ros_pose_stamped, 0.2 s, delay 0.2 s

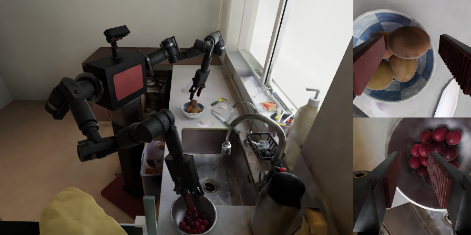R 732 -422 129, 34 -2 -94, -94 0 -34, 31. L 313 297 121, -28 7 -96, 20 98 2, 62. Camera 929 -826 824, -46 68 -57, 83 56 0
right_pose: {position: {x: 0.7318, y: -0.4224, z: 0.1292}, orientation: {x: -0.696, y: 0.696, z: -0.130, w: 0.115}}
right_gripper: {position: 0.0312}
left_pose: {position: {x: 0.3126, y: 0.2973, z: 0.1207}, orientation: {x: -0.099, y: -0.985, z: -0.023, w: 0.143}}
left_gripper: {position: 0.0616}

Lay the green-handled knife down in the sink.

right_pose: {position: {x: 0.7319, y: -0.4224, z: 0.1293}, orientation: {x: -0.696, y: 0.697, z: -0.130, w: 0.116}}
right_gripper: {position: 0.0336}
left_pose: {position: {x: 0.3126, y: 0.2974, z: 0.1208}, orientation: {x: -0.101, y: -0.984, z: -0.024, w: 0.142}}
left_gripper: {position: 0.0504}
